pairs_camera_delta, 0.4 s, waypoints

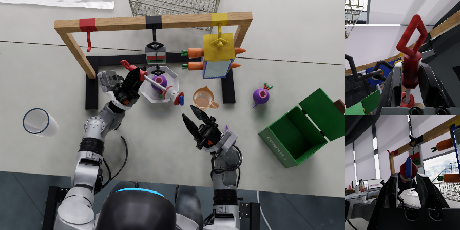R 41 -5 780, -60 -69 -41, 62 -72 31, 24. L -81 -111 809, 54 -71 -45, -48 18 -86, 18. Camera 927, 0 -25 -97

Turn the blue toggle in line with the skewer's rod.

R: position x=-16 y=-23 z=-5 rotation rx=-0.8 ry=+0.1 rz=-0.5 grip=+1 | L: position x=+0 y=+0 z=+0 rotation rx=+0.1 ry=-0.1 rz=+0.1 grip=-17
